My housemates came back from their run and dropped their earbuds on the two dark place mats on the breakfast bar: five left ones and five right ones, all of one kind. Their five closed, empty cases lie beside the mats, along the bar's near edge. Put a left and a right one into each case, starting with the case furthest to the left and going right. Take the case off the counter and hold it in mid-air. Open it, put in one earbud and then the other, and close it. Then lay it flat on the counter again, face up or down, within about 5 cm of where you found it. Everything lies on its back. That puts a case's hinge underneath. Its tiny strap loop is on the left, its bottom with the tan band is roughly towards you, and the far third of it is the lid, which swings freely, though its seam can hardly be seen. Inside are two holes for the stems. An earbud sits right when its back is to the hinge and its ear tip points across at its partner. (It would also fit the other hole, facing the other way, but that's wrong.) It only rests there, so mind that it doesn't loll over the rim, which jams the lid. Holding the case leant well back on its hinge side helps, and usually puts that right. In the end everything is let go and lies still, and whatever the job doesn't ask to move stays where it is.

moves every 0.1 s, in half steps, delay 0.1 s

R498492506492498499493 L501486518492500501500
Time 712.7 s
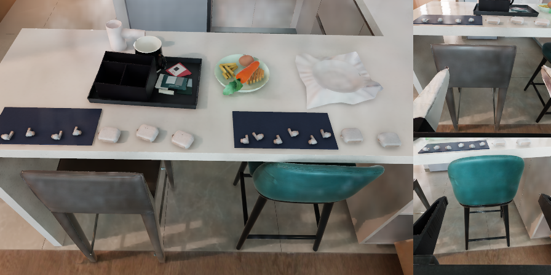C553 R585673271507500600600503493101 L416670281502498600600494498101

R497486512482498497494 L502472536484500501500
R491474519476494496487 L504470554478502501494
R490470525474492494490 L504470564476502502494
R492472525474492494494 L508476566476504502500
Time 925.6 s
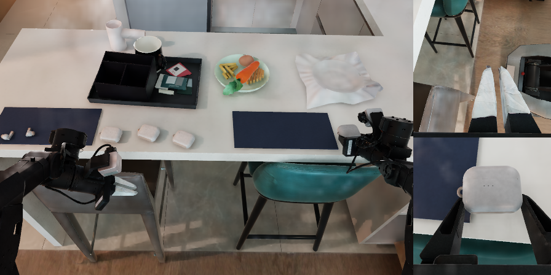C553 R606682387494555583600499508060 L458675336582556511514499401008

R527530514496506502490
R525524510496506500490
R520518507
R512516503
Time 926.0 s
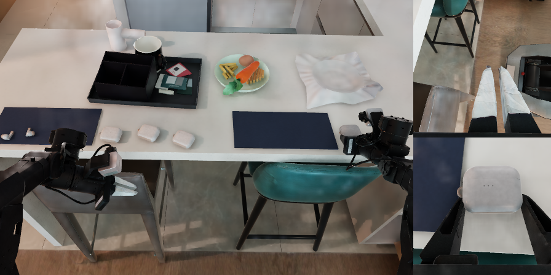C553 R609686389496557582600499506060 L458675336582556511514499401008

R510518499
R510522497
R510524497
R510524497
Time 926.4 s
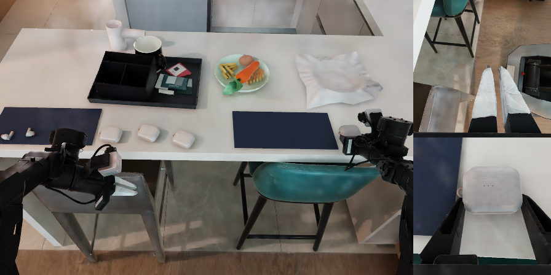C553 R609687390496556582600499506060 L458675336582556511514499401008

R508516495
R508510495
R510506497
R510506497
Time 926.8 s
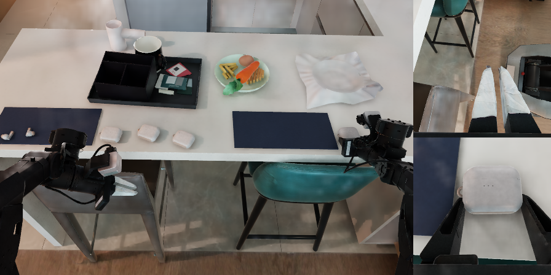C553 R609689390496557582600499506060 L458675336582556511514499401008

R508506497
R508506497
R506506498
R504504498
R502502498
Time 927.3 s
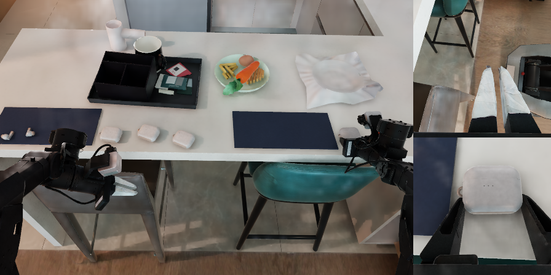C553 R610689390497557582600499505060 L458675336582556511514499401008

R502502498
R500502500500500502521
R500502500500500500521
R500504498500500500517
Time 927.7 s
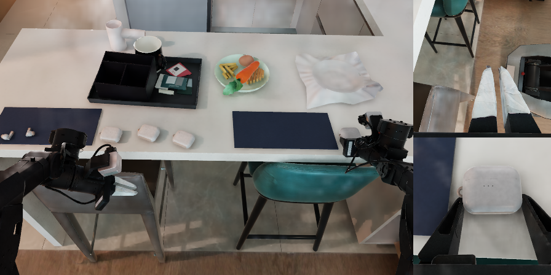C553 R610689390497557582600499505069 L458675336582556511514499401008

R500502500
hold
hold
hold
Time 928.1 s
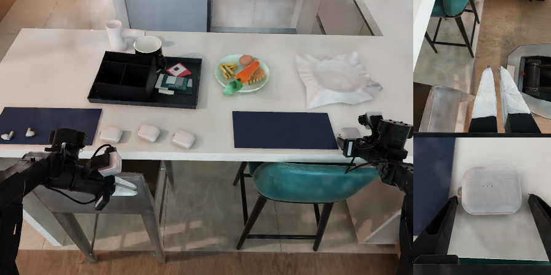C553 R611690390497556583600499505079 L458675336582556511514499401008

R499478492
R501454484
R506442478
R512432477
R528434476
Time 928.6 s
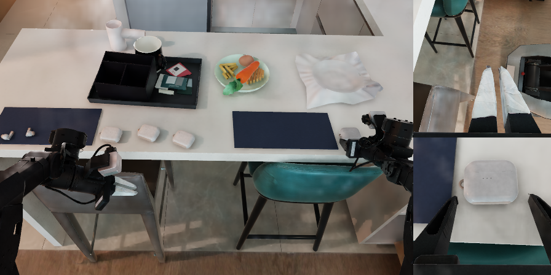C553 R611686386496559580600501504079 L458675336582556511514499401008

R538444473
R553458476504504500500
R561466480
R563474484
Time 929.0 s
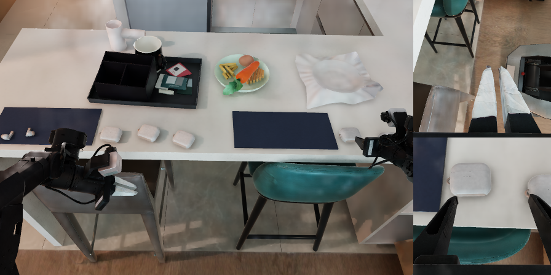C553 R619678381496558581600501504079 L458675336582556511514499401008

R565480486
R540486493
R534496496502504498500
R534504498
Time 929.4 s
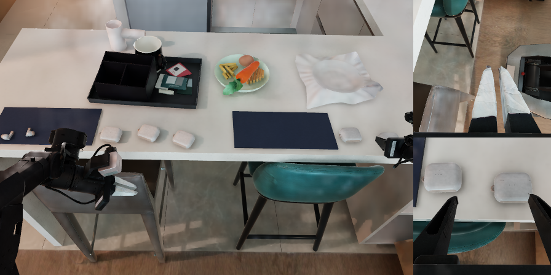C553 R630674378498557582600500502079 L458675336582556511514499401008

R534502498
R530500498
R518504503
R511508509
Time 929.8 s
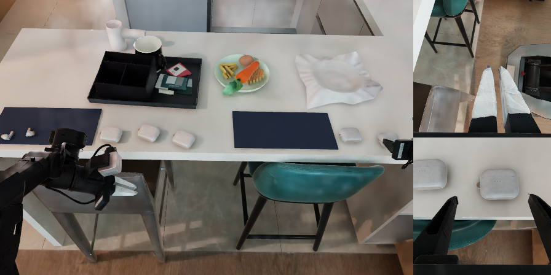C553 R635675377499557582600500501079 L458675336582556511514499401008

R511510509
R513510507
R511508507
R511508507
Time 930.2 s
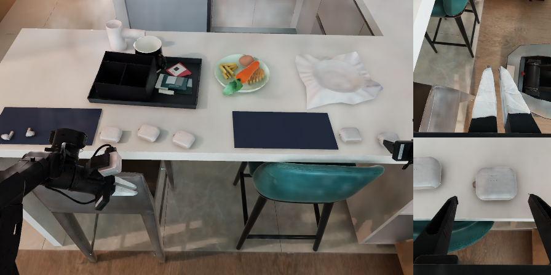C553 R637678378499558582600500502079 L458675336582556511514499401008

R511508507
R506502506
R504496504
R500492504
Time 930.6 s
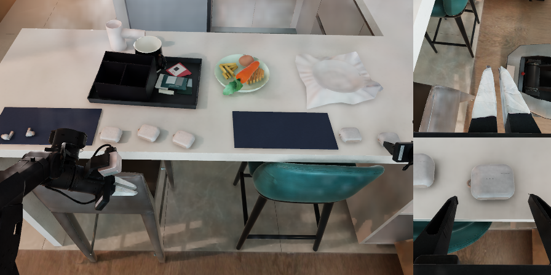C553 R638680379499558581600500502079 L458675336582556511514499401008

R500492504
R500494502
R500494502
R500494502
R500496502
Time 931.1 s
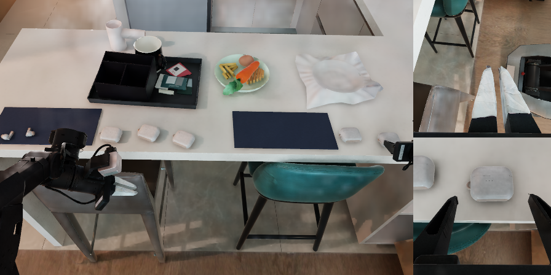C553 R638680379499557582600500502079 L458675336582556511514499401008

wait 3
R501520514
R502542526500502500500
R498560530
R494564528
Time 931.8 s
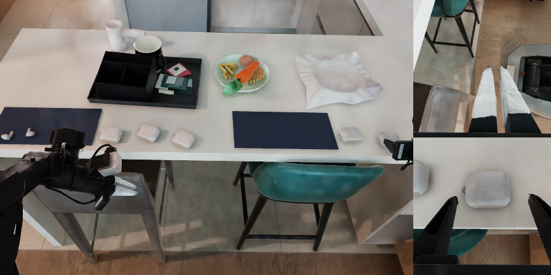C553 R640682382500556583600498501079 L458675336582556511514499401008

R489542521
R491522513
R492510507
R492506505500500500460
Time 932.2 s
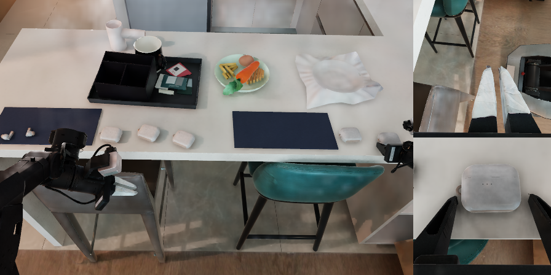C553 R639689385500557582600499501079 L458675336582556511514499401008

R492506505498500500460
R494506502498500502460
R494506502498500502460
R494506502498500500460
